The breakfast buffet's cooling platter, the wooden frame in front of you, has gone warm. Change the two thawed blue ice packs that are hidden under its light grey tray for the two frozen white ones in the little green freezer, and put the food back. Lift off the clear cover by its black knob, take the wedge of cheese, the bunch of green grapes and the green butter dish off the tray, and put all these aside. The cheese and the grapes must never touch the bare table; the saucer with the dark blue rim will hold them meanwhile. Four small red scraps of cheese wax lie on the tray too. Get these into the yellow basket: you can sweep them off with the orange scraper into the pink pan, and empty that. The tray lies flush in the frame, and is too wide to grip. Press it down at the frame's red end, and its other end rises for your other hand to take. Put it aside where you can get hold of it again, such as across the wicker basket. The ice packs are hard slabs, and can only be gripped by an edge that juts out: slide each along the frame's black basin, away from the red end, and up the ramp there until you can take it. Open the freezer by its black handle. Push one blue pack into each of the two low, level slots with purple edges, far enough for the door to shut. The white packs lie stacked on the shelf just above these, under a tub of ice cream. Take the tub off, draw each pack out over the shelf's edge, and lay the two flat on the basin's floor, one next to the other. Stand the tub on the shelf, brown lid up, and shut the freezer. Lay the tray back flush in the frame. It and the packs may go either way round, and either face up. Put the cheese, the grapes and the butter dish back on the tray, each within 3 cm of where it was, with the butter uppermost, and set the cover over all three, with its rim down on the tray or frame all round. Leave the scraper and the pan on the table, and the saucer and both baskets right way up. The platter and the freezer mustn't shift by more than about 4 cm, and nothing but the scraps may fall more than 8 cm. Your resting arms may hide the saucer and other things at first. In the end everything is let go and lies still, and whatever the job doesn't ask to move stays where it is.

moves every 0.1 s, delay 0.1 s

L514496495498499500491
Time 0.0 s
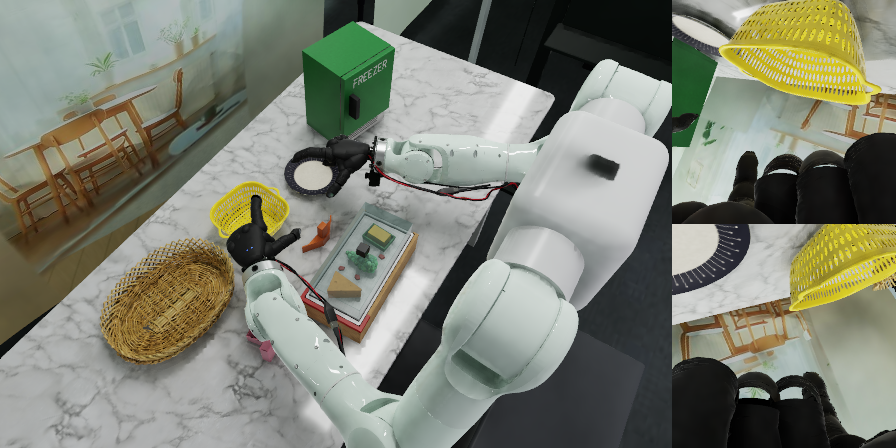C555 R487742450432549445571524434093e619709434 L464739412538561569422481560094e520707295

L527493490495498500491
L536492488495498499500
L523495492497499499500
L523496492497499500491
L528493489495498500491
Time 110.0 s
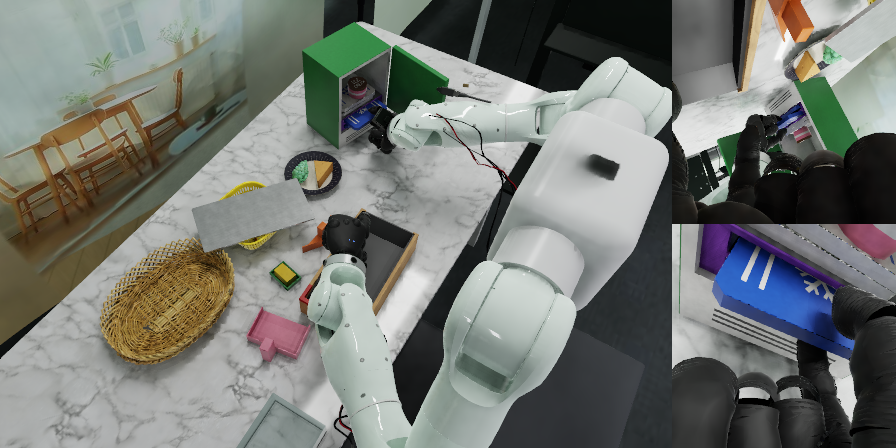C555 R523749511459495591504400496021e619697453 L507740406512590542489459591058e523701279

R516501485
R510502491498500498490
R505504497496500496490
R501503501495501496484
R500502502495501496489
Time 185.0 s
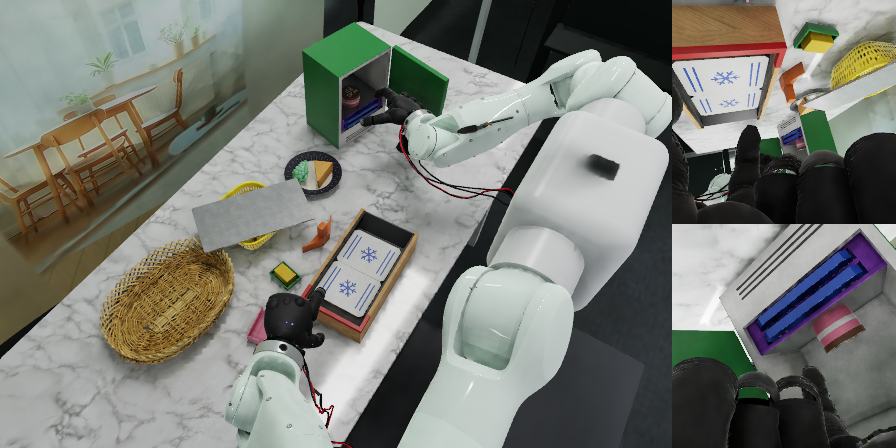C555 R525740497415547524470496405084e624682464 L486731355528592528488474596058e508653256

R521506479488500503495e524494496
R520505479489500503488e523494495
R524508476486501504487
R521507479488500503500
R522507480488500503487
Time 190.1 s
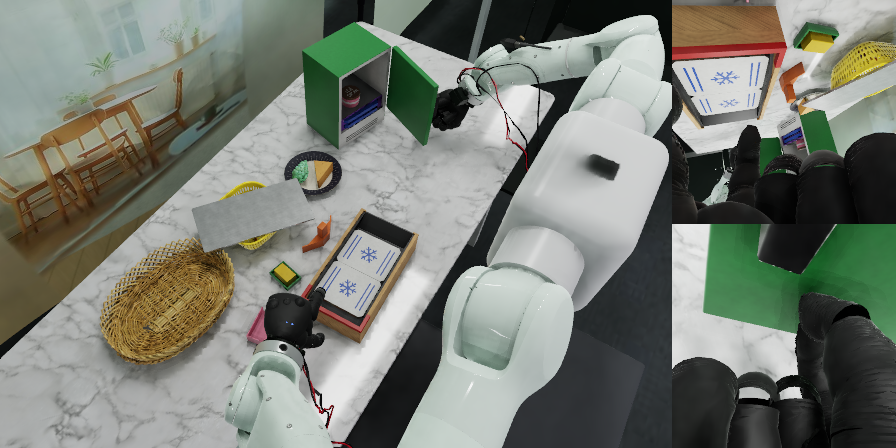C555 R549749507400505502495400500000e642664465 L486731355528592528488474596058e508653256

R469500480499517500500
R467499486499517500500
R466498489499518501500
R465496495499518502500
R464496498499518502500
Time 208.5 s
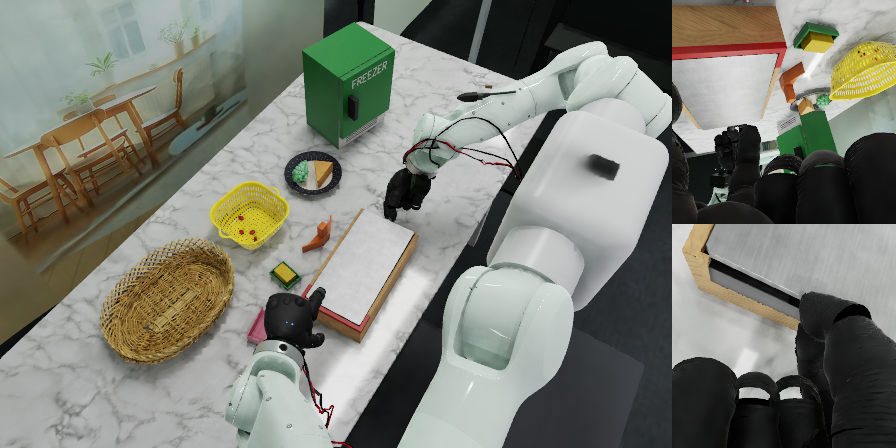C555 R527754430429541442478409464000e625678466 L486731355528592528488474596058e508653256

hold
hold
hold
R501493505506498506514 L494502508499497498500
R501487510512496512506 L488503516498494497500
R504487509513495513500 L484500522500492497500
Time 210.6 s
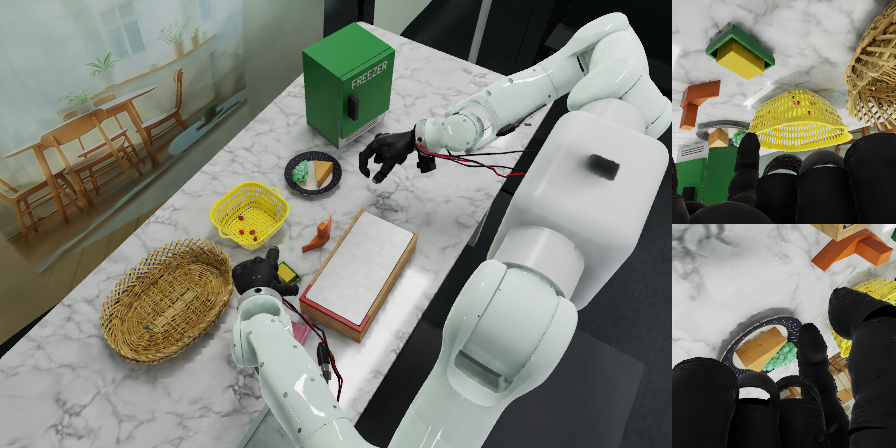C555 R518741451441550437558472424020e632666469 L467745385533589531443493582071e512691275

R490500512513489506506 L494516518498492497505
R490501512513489505505 L495516518498492496500
R490501512515490501506 L495516518499493497500
R490502512516492497500 L495516518498493497500
R488501510517492496505 L497510511499495498500
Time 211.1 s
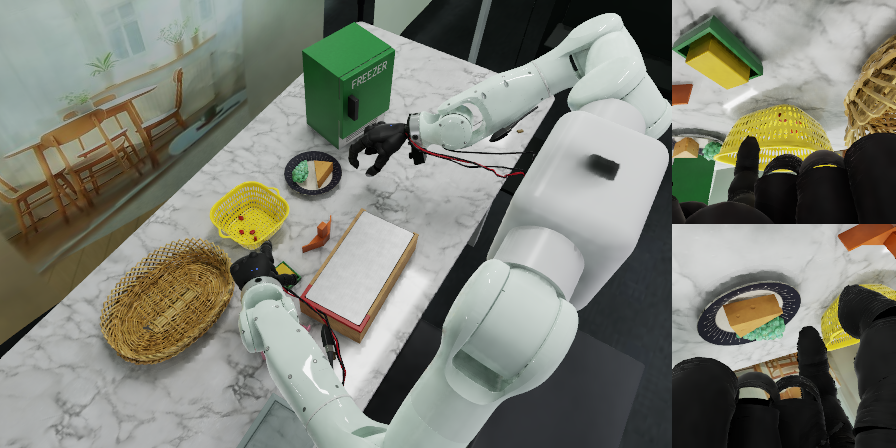C555 R513741457450563441574495433027e629666470 L464754393533588533432499573075e513698284

R488501510517492495500 L500502505
R488501510516492495500
R487501510517492496500
R487503510517492496506
R488504509516492495506
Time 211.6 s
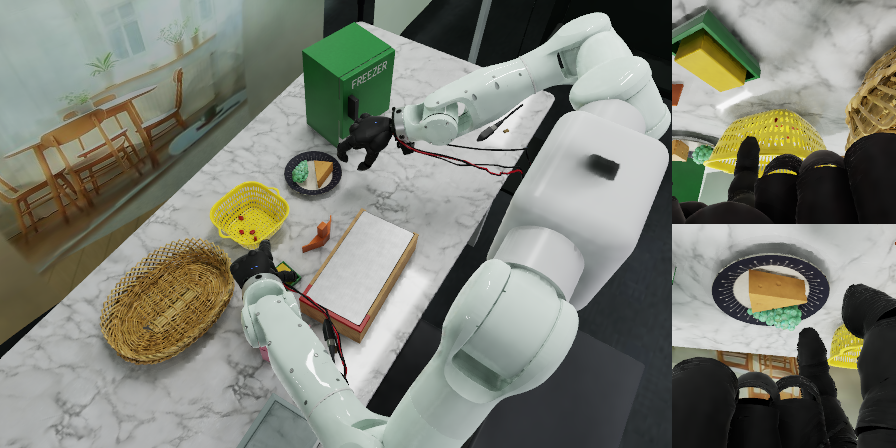C555 R508743463465584458583508445031e623667471 L464755395533588533430500571075e514700286

R488504509516493495505
R487504509517492496500e486507500
R487505508517492496505e486507499
R488505508516493496500
R488505508516492495505
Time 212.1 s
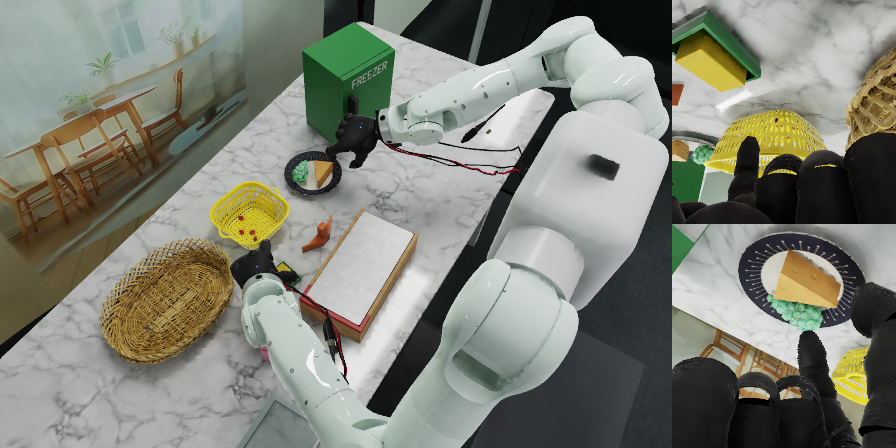C555 R503745468477596483591515462037e615669472 L464755395533588533430500571075e514700286

R488505509517492495500
R489504508515493496505
R491504505512494496500
R493504505510495497500
R495502502506497498500
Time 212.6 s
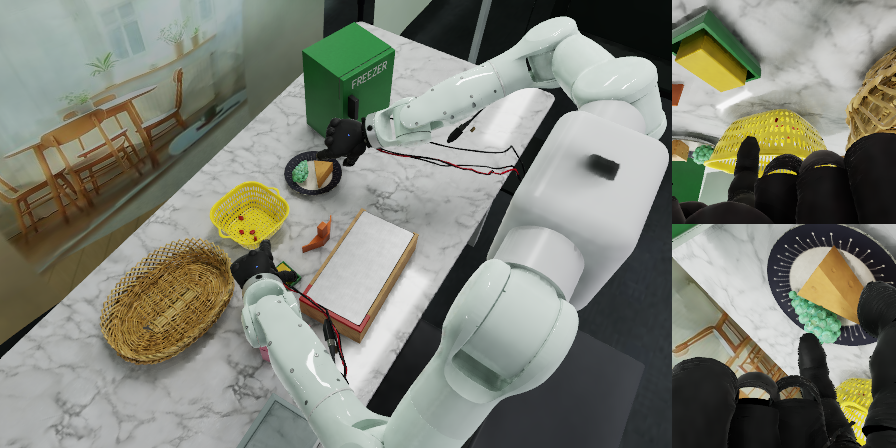C555 R498747472485599507596516478042e608670472 L464755395533588533430500571076e514700286

R496502502505497498500
R494502503507496498500
R494503503508496498500
R494503503508496498500
R496502502505498498500
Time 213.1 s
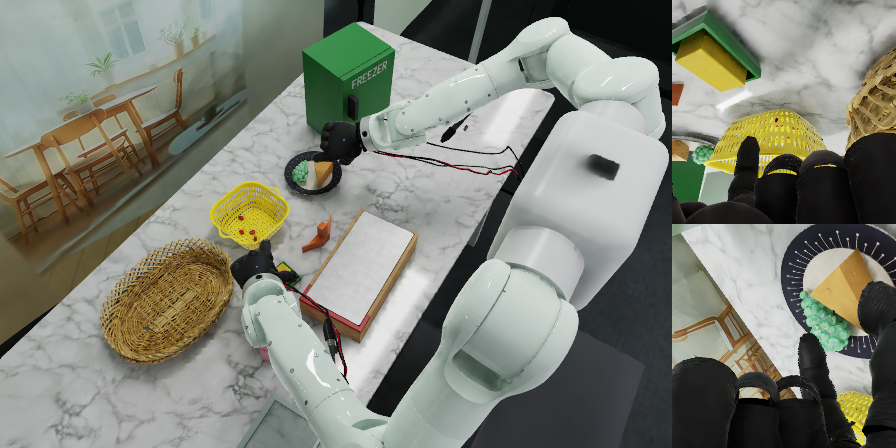C555 R495749474488597519598515486042e604670472 L464755395533588533430500571076e514700286

R498501500
hold
hold
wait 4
R493511502500505500500 L503512504
R486521503500510499500 L506524507
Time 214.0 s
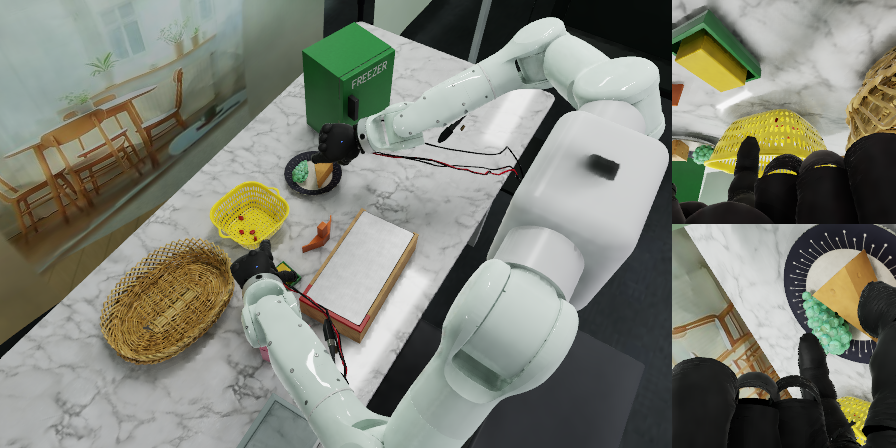C555 R494749475489597522598514486042e602671471 L464756395533588534430499571076e514700287

R488527500500507499500 L506531506
R493527501 L503529504
R499522502 L501521502
R501515500 L501514501
R501507500500500500468 L499506501499500500467
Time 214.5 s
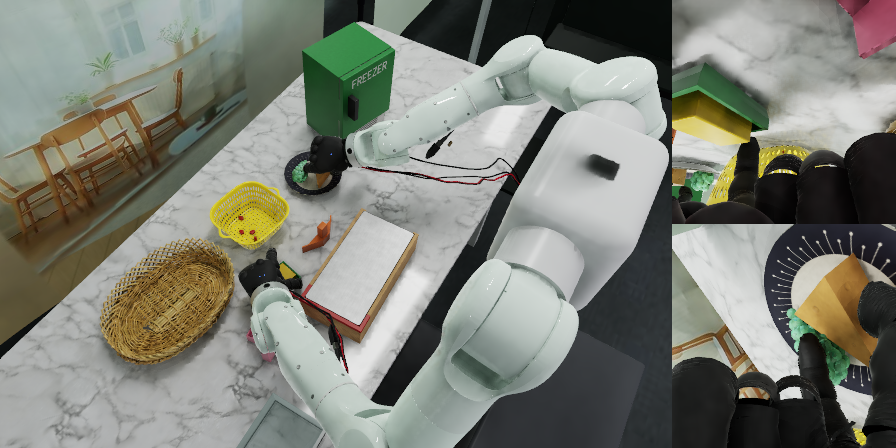C555 R490760476491597524597514479042e594677467 L466768397533588534429500571076e516703292

R501503499500500500468 L499502500499500500467
R501502499500500500483 L499500500500500500488
R501501499499500500484 L499500500500501500488
R501501499499500500484 L499500500500501500488
R501501500500500500485
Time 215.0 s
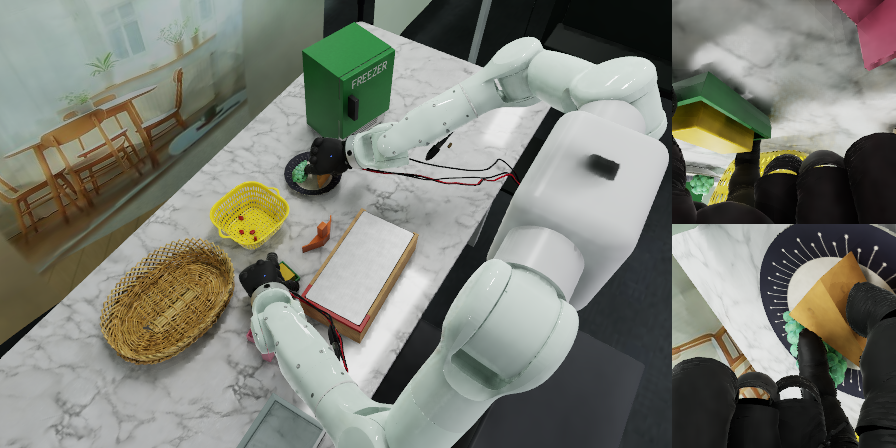C555 R490761476491597524597514479031e594677467 L466769398534588533430500571060e515703292

R501482500 L499485499
R501463500 L499470499
R498451501 L498461500
R497450500 L499462500
R498469500 L500472500
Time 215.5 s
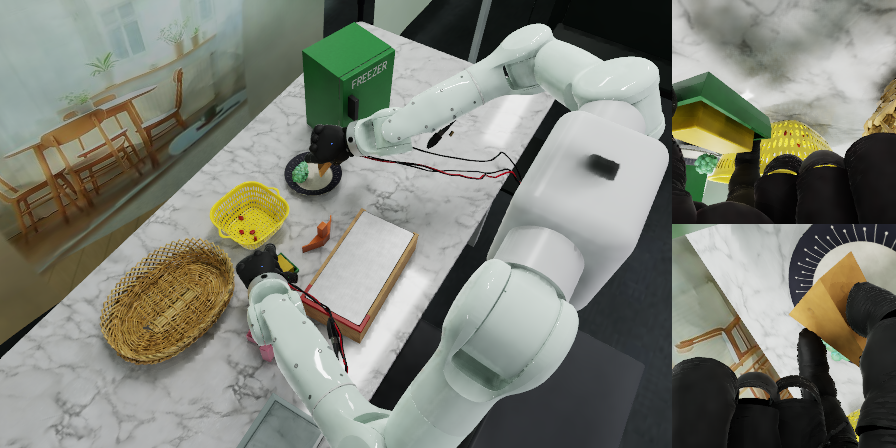C555 R491748476492597524597513479031e597672470 L466758398534588533430500571060e515702289

R498488500 L499482500
L500489499
L499490499
L500492499
L500493499
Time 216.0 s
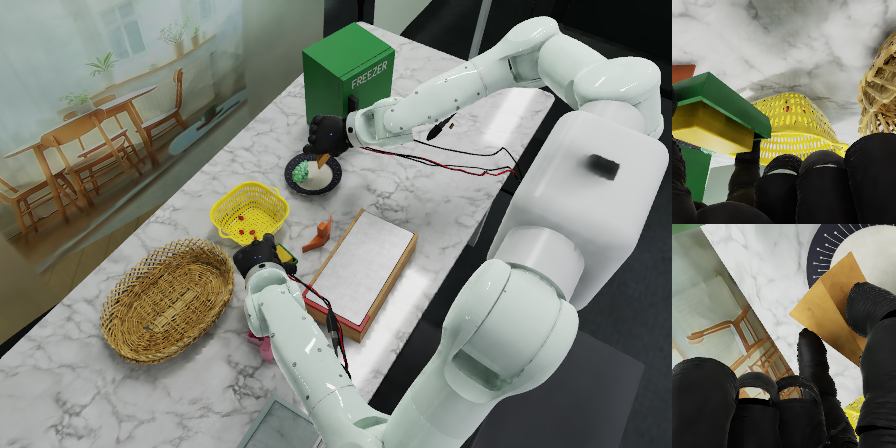C555 R490743476491597524597514479031e599669471 L466750398534588533430500572060e514700287

L500493499
L499492499
L499495499
L499498499
hold
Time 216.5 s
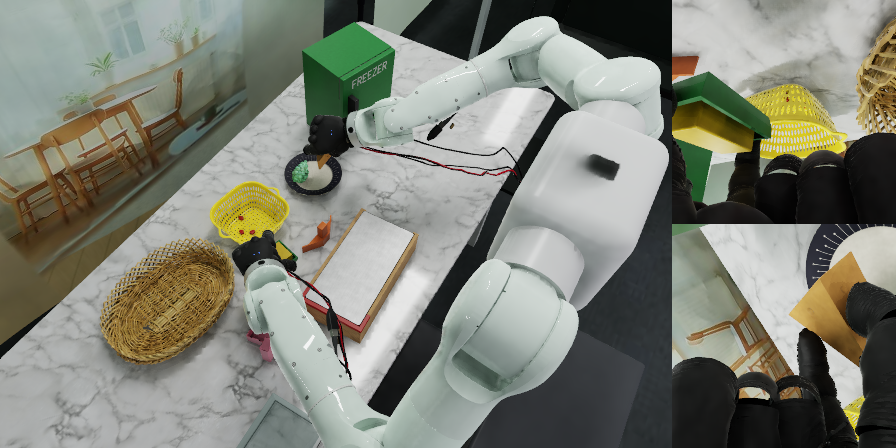C555 R490743476491597524597514479031e599669472 L466747398534588533430500572060e513700286

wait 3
R504497486499494500490
R508495472499487500490
R508496474500488500490
R509496474500488500490
R510495468500485500490
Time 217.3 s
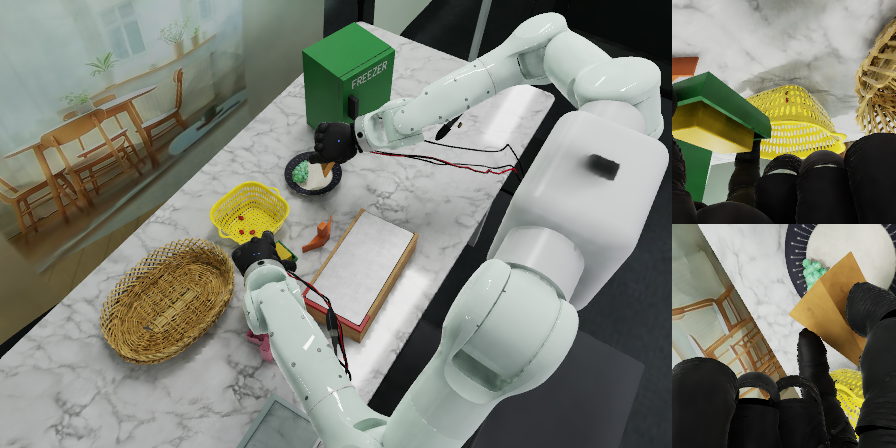C555 R493741467488597521599514493031e603667473 L466747397534588533430500572060e513699286

R509496473500488500490
R508496474500488500490
R509494469500485501490
R508495474499488500490
R509497474499488500490
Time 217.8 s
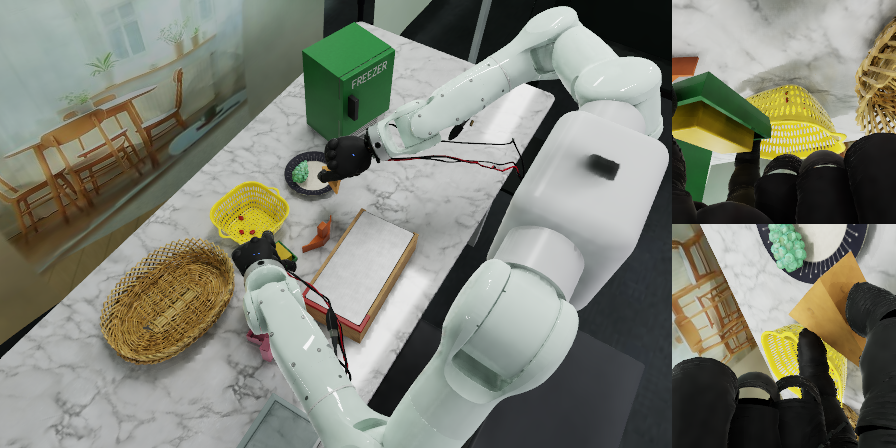C555 R497739452482597517598515517031e608665474 L466747397534588533430500572060e513699286

R508495469500485501490
R508497474500488500490
R506497474500488500490
R506497469500485500490
R505497475499488500490
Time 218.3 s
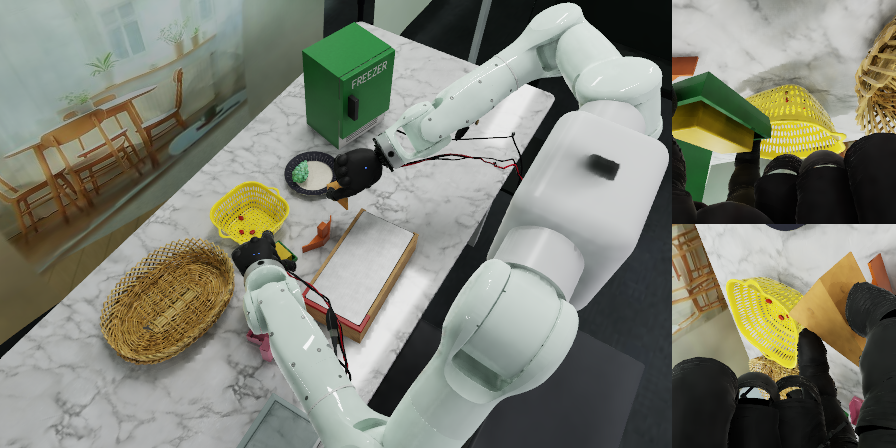C555 R501737438479597512591515539031e609664474 L466747397534588533430500572060e513699286

R504497474500488500490
R504498468500486500490
R503498472499488500490e496505498
R501499472500488501490e494506498
R500498467500486501490
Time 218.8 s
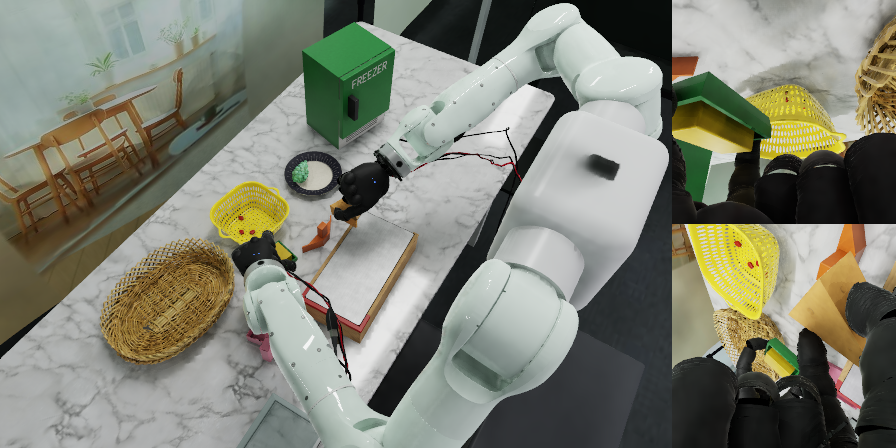C555 R503736424476597506580516558031e607664474 L466747397534588533430500572060e513699286

R501499469499488500490
R500499471499487500490
R499500466500485500490
R497501473500488500490
R497501472500488501490
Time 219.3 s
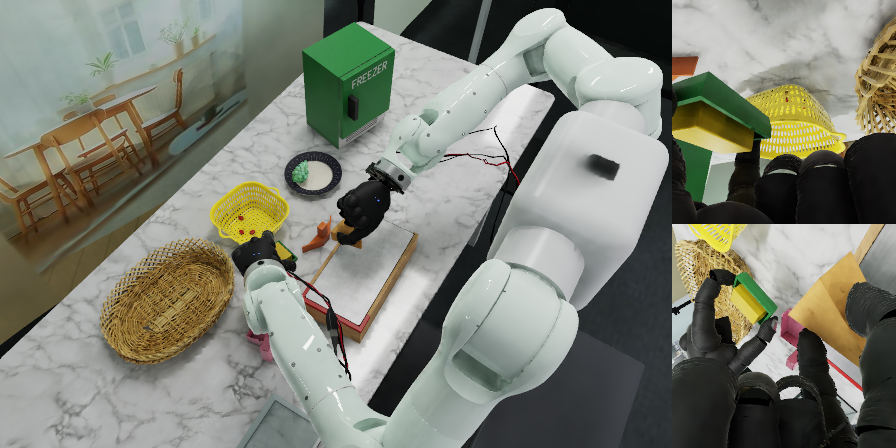C555 R503735408475597499564517575031e601666473 L466747397534588533430500572060e513699286

R496502469500486501490
R497501472500488500490
R496502473500488500490
R496502469500486500490
R497502473500488500490
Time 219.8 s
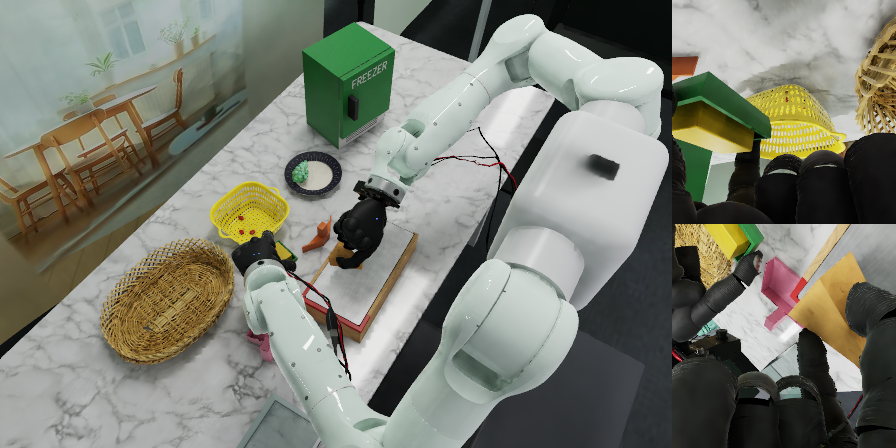C555 R502736393476597493545518587031e591668470 L466747397534588533430500572060e513699286

R497508481501491500490e485509491
R498514486501493500490e488511491
R498513486499495500490
R499510490500496500490
R500511495
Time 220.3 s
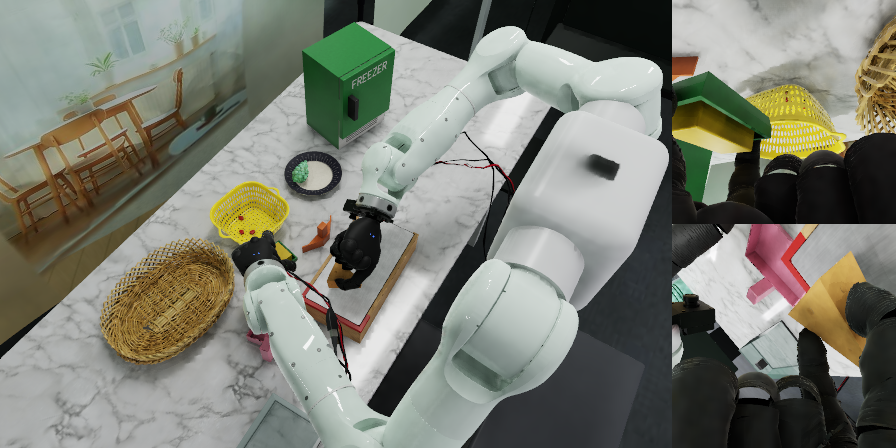C555 R501740384476597489533518593031e583671466 L466747397534588533430500572060e513699286

R500511499
R501511500
R501509499
R501509499
R500509499
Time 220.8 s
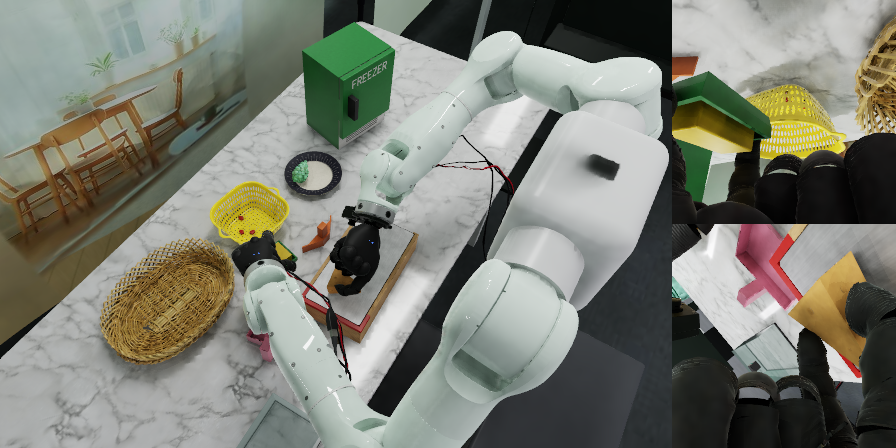C555 R501744384476597489532518593031e582673465 L466747397534588533430500572060e513699286

R501508499
R501505499
R501502499
hold
hold
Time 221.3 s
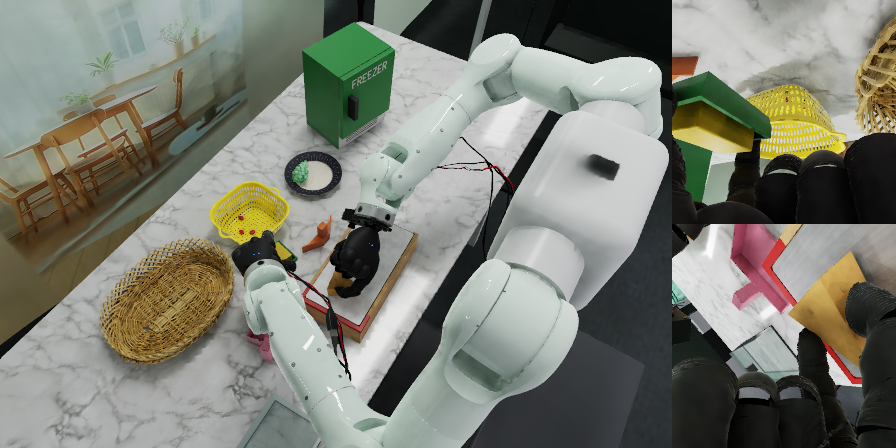C555 R501746384477597489532518593031e582674464 L466747397534588533430500572060e513699286

R500501499500500500519
R500501499500500500519
R501501500500500500511
hold
hold
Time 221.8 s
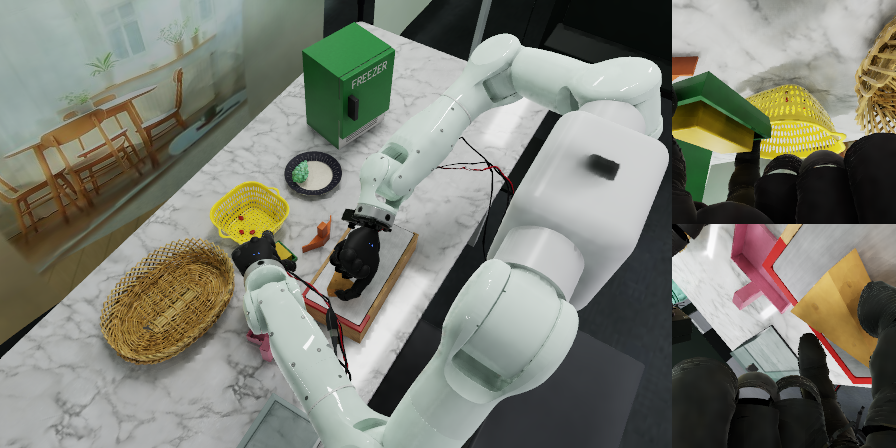C555 R501746383476597489532518593042e582674465 L466747397534588533430500572060e513699286

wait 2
R501486503
R501471507
R497464509500502501500
R498475520501508501500
R501486530501512501500
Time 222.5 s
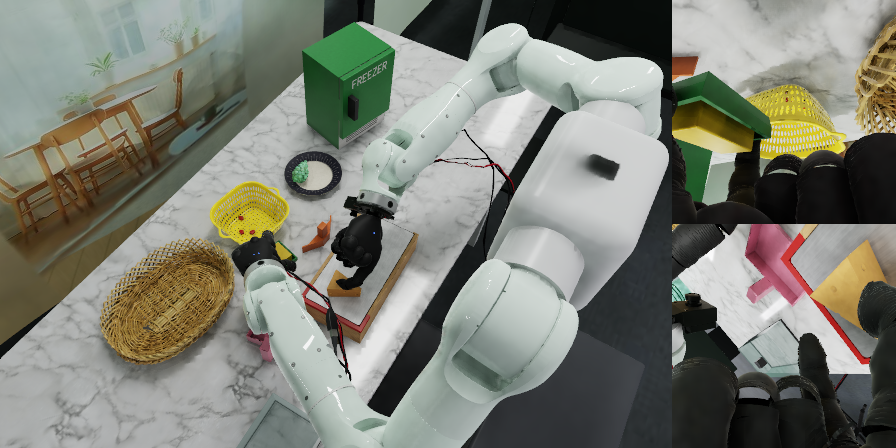C555 R501737387477597490535518592042e585670468 L466747397534588533430500572060e513699286

R502493536501514500500
R503495536500513500500
R502497524500509500500
R501498525501509500505
R502497530500511500505
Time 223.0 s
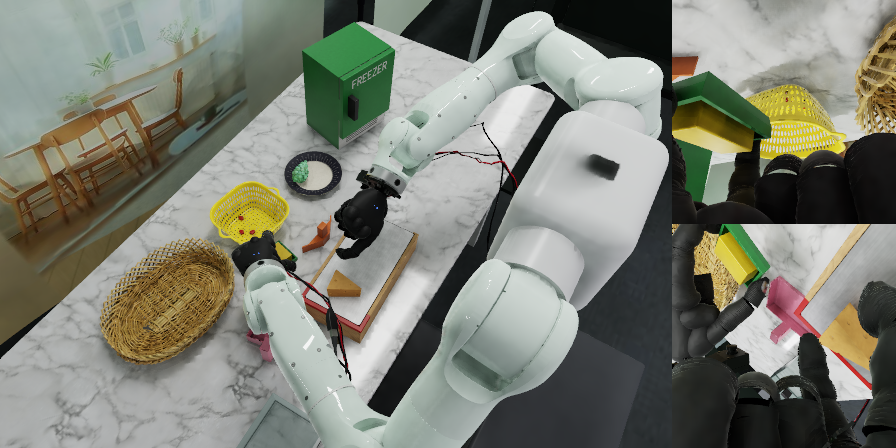C555 R503734402476597496553517583043e597667472 L466747397534588533430500572060e513699286

R501498526500509500500
R500498525501509500500
R499498530501512500500
R499499525500510500500e515501500
R498500525500509500500e513502500
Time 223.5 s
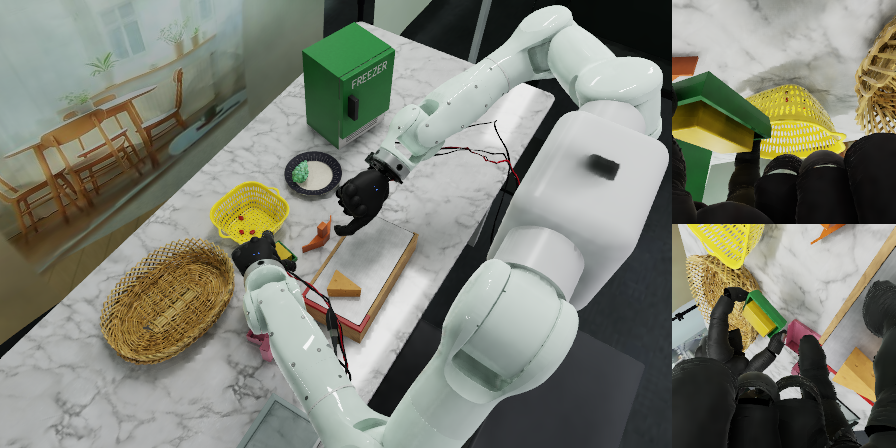C555 R503734417476597502568516572046e605665474 L466747397534588533430500572060e513699286

R497501531500511500500
R497501526501509500500
R496501522501508500500 L514495504500499500490
R495501524500510500500 L528491508
R495502528501510499500 L534490510500500499490
